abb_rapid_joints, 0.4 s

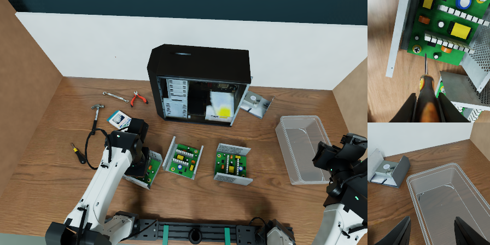R joints -41 55 52 -28 -23 -11, 274 -409 286, 85 -23 -47, -28 -96 -5, 39. L joints -9 75 62 -76 1 -96, 205 220 160, 2 0 -100, 100 -3 2, 19. Camera 6 48 870, 50 3 -87, 6 -100 0
T_ROB_R: MoveAbsJ [-41.2,54.6,51.8,-28.3,-23.2,-10.6], vmax, fine, tool0;
T_ROB_R: g_MoveTo 38.6;
T_ROB_L: MoveAbsJ [-8.5,75.5,62.1,-76.2,0.7,-95.6], vmax, fine, tool0;
T_ROB_L: g_MoveTo 19.3;

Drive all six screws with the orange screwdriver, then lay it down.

T_ROB_R: g_MoveTo 39.3;
T_ROB_L: MoveAbsJ [-8.5,75.4,59.7,-75.8,1.0,-95.6], vmax, fine, tool0;
T_ROB_L: g_MoveTo 0.0;
